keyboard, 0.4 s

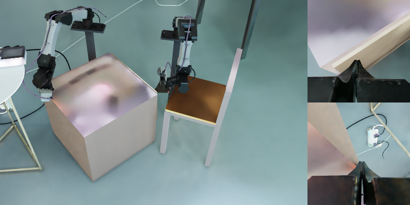R -596 1344 1337, -36 93 -2, -87 -34 -36, 0. L 61 1367 1374, -94 34 -8, -9 -1 100, 0. Camera 1802, 3 73 68, 100 -4 0

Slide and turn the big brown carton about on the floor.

R> d6 r3 w60 i6 e12 l1 L> a13 r6 s34 k9 e2
